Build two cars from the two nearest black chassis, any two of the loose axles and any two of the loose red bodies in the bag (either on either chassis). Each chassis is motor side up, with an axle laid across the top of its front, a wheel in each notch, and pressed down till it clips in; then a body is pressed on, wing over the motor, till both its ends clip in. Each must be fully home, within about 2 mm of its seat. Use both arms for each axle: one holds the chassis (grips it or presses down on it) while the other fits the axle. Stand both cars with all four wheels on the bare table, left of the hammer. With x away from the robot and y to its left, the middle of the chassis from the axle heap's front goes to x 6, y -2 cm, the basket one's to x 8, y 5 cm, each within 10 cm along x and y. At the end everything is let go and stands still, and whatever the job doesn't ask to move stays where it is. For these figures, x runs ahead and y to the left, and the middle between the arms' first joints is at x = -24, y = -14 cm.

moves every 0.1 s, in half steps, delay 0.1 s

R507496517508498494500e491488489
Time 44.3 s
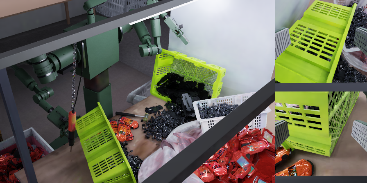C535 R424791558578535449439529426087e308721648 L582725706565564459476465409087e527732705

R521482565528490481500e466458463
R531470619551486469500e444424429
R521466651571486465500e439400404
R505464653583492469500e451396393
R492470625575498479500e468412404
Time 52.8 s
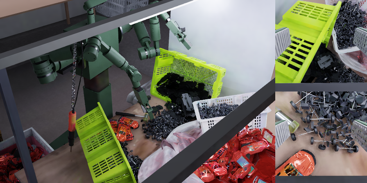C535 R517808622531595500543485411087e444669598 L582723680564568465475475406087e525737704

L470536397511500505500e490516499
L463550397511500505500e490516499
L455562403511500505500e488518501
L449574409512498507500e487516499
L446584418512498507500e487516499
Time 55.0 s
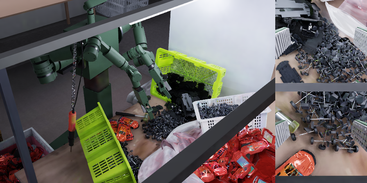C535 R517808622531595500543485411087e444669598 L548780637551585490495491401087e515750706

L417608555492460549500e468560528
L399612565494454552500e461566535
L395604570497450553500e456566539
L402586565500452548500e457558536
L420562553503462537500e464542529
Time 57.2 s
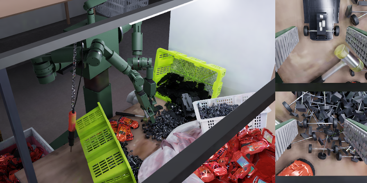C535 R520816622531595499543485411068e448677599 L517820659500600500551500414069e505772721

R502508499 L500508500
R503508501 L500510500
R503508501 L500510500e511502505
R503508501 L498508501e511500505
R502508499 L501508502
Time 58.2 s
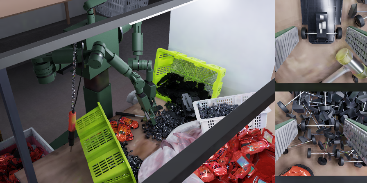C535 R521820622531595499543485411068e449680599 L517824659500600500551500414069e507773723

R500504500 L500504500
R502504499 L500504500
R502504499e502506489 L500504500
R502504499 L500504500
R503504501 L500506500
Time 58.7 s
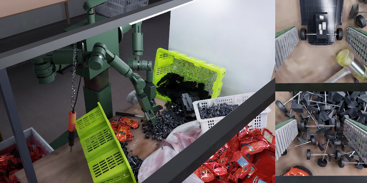C535 R521821622531595499543485411068e450681598 L517825658500600500551500414069e507773723

R500504500 L499506503
R500504500
L500502500
R502504499 L500504500
R502504499 L500504500
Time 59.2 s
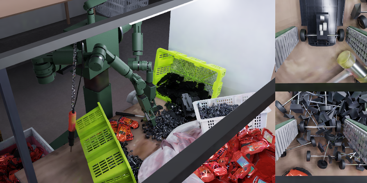C535 R521822622531595499543485411068e450682598 L517826659500600500551500414069e506773724

hold
hold
hold
hold
R500500500500500500480 L500500500500502500475
R500500500500500500479 L500500500500500500475
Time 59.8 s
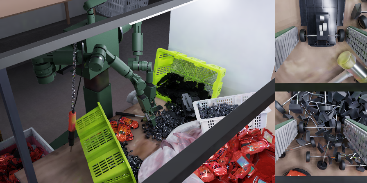C535 R522822622531595499543485411063e450683598 L516827659500600500551500414062e506773724

R500500500500500500486 L500500500500500500483
R500500500500500500490 L500500500500500500486
R500500500500500500490 L500500500500500500486
R500500500500500500490 L500500500500500500486
R496488501 L500488500
R491478501 L498476501
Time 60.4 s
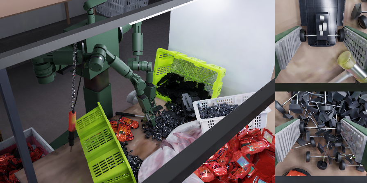C535 R521821622531595499543485411059e450682598 L516826659500600500551500414059e506773724

R496482501 L500482500
R497486499 L496484505501506497490
R497484499 L493480512504510495490
R496482501 L493478514503510493490
R497486499 L495484511501506494490
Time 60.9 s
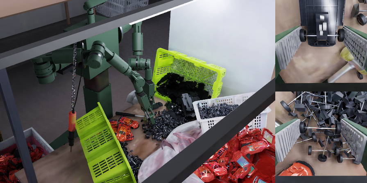C535 R520817622531595499544485411059e448678598 L515820661503600502546500411059e506772722

R497486499 L493484512502508496490
R496484501 L492480513504510495490
R496484501 L492480513503510493490
R497486499 L493482512501508494490e484504498
R496486498 L493482514501510494490e482504498
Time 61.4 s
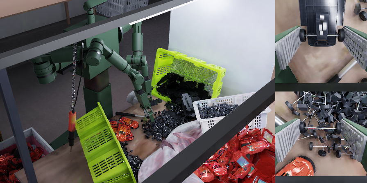C535 R519813622531595499543485411059e447674597 L514815665509600504539500408059e506772721

R494484499 L490480514501510494490
R496484501 L490480514503510493490
R497486499 L492484513502508496490
R498492501 L496492505
hold
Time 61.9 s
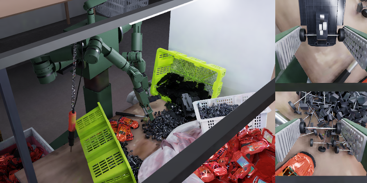C535 R517810622531595499543485411059e446671597 L512811668513599505532500405059e503772721

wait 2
Le500500500
L500500500500504500490e500500500
L500502500500508500490e498502501
L498502501501512502490e497502502
L497502499501516502490e496502501
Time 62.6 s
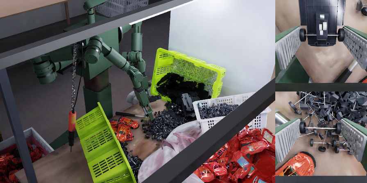C535 R517810622531595499543485411059e446671597 L512811668513599504527501404059e503773721

L497504499501518502490e494504502
L496504501502520503490e492504503
L496504501501524504490e492506503
L496504501501526504490e492506506
L496504501501528504490e492506506
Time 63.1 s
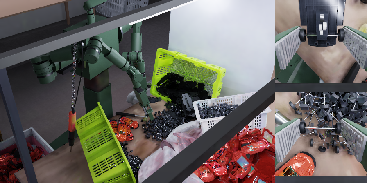C535 R517810622531595499543485411059e446671597 L511812668510599503506502400059e501774722

L496504501499532503490e490508507
L494506502499534503490e487508506
L494508502501534504490e487508506
L494506502501536504490e487506506
L494506502499538503490e487506506
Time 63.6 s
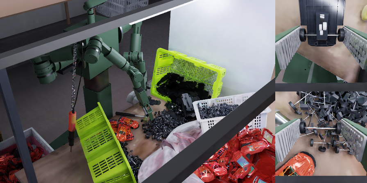C535 R517810622531595499543485411059e446671597 L509814668507600500474502404059e498776724

L495508503499540503490e486508507
L495508503501540504490e486506507
L495506503499540503490e486506504
L495506503499542503490e486506507
L495508503499542503490e486506507
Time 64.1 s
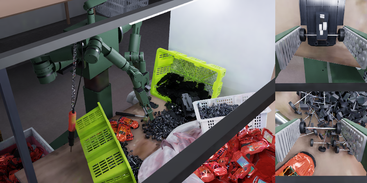C535 R517810622531595499543485411059e446671597 L508816669504600498438501421059e494777725

L496508505498542501490e484508508
L496508505498542501490e484508508
L496508505499542503490e484506508
L497508507498542501490e484506508
L496508508498542501490e483508511
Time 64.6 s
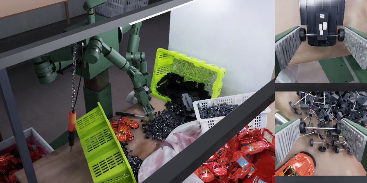C535 R517810622531595499543485411059e446671597 L508818670501600495412499452059e490779727

L496510508498542501490e484506508
L497508507498540501490e484506508
L498508508498540501490e486504507
L498508508497538499490e485506510
L498508508497536499490e485506510
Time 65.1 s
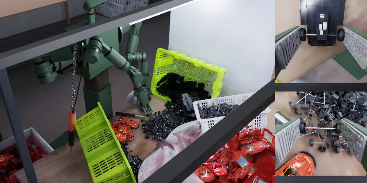C535 R517810622531595499543485411059e446671597 L507820672499600493401498489059e486781730

L498508508499536498490e486504507
L498508508499534498490e487504506
L498508508498532501490e487504506
L498506508498530501490e487502506
L498506508499528498490e489502505
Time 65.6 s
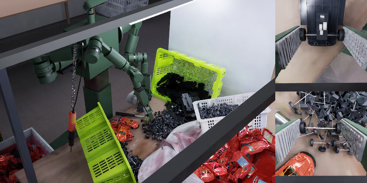C535 R517810622531595499543485411059e446671597 L507822674497600493402498522059e483782731

L498506508499526498490e490502507
L500506507498524501490e492502506
L500504507498520501490e492502506
L499504506499518498490e493502504
L499504506499516498490e493502504
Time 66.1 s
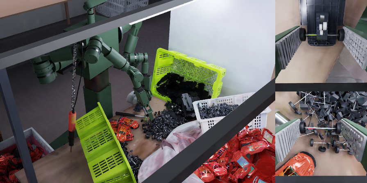C535 R517810622531595499543485411059e446671597 L506823676496600492410500543059e480782733

L501502504500512500490e494500502
L499502503500508500490e497500499
Le498500501
Le498500501
hold
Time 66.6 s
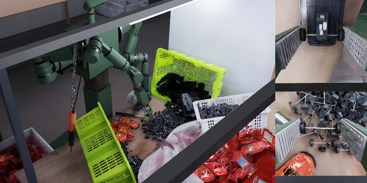C535 R517810622531595499543485411059e446671597 L506824677496600492412500547059e479782733

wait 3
R498502504502498499490e501500497
R489508519504490502490e502504492
R477514537505480504490e504508488
R467516555508474504490e503510483
R460516567511468505490e506514479
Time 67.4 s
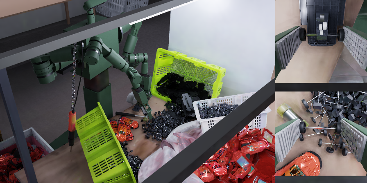C535 R513812630528596507555489417059e446673595 L506824677496600492412500548059e479782733

R456516575512464504490e506516477
R455512578513462501490e506518477
R457506579513462501490e506518477
R459500575513464498490e505518478
R463496568512468497490e503516479
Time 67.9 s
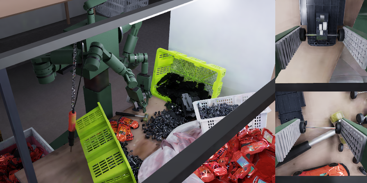C535 R501814651522594527581498442059e447677589 L506824677496600492412500548059e479782733

R469494554511474498490e502514482
R479494540508482497490e501510487
R487498523505490497490e502506492
R494500509e501502497
hold
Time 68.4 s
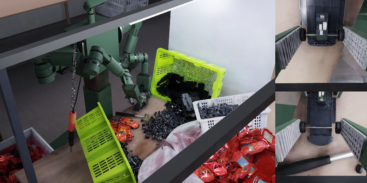C535 R496813660519591536589499454059e448679586 L506824677496600492412500548059e479782733

hold
hold
hold
R502508499
R503516501
R501514502500502500490
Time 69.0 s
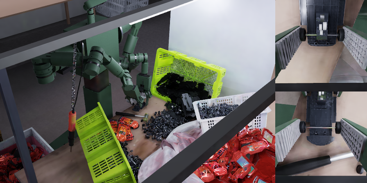C535 R497815660519591536589499454059e448680586 L506824677496600492412500548059e479782733

R500514500
R500514500
R501514502
R500514500
R500512500
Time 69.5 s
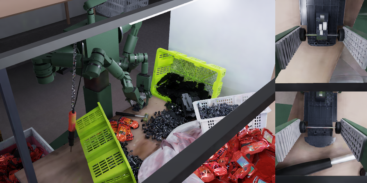C535 R497818660520591535589499454059e449683587 L506824677496600492412500548059e479782733

R500508500
R498508501
R498508501
R500508500
R500508500
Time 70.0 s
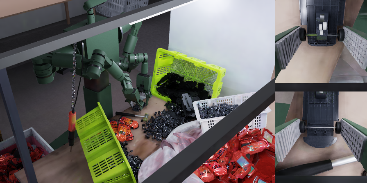C535 R497820660520591535589499454059e450685587 L506824677496600492412500548059e479782733

R500508500
R500506500
R500506500
R500506500
R498506501
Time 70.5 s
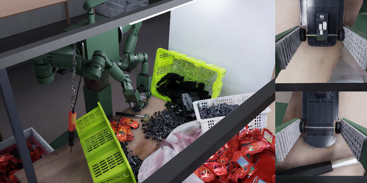C535 R497822660520591536589499454059e450686587 L506824677496600492412500548059e479782733

R498506501
R500506500
R500506500
hold
R500504500
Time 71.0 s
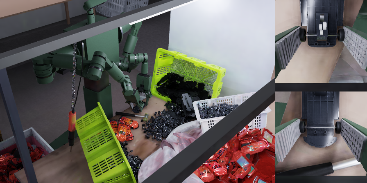C535 R497823660520591536589499454059e451687587 L506824677496600492412500548059e479782733

R500504500
R497506499
R497506499
R500506500
R500504500
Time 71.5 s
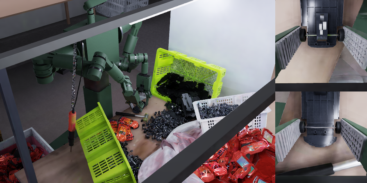C535 R497824660520591536589499454059e451688587 L506824677496600492412500548059e479782733

hold
hold
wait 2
R500502500500502500514 L500506500500500500509
R500502500500502500512 L500514500
R498500501500500500510 L500516500
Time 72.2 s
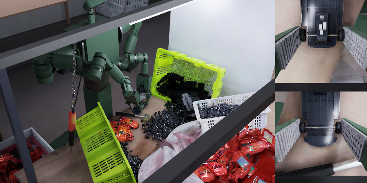C535 R497825660520591535588499453067e451688587 L506825676496600492412500548060e480783734

L499516503
R499490496 L499510503500500500514e516508513
R497482492 L499504503500500500511e521506510
R496478491 L504502502502500499508
R494478492
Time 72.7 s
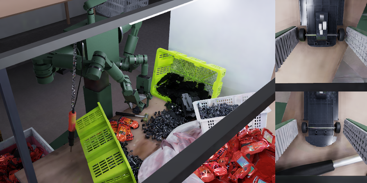C535 R496821659520591535588499453068e450685586 L506827676496600492412500547069e481784736

R498488494
R498488494 L499488503
R496482493 L500476500
R498484494 L501480497
R498484494 L502480499e517498493
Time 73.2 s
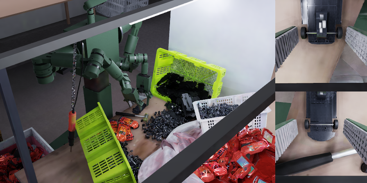C535 R495818658520591535588499453068e448682584 L506824676496600492412500547069e482783734

R496482493 L501474502e521496491
R498486494 L503480501
R497484492 L502480499
R494480492 L500476500
R498484494 L501480497
